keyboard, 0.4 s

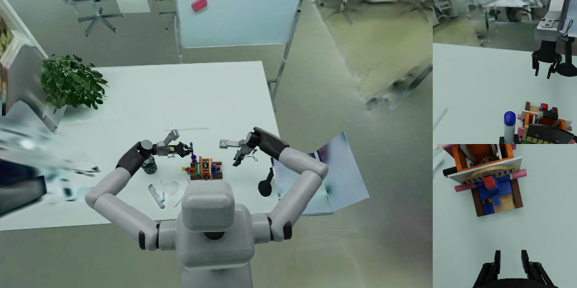R 108 1236 625, -30 95 0, 19 6 98, 31. L -148 1180 673, 80 52 29, 33 2 -94, 14. Camera 1345, 0 86 52, 100 0 0

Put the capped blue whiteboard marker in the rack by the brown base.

L> d1 f13 w1 q1 l1 x14
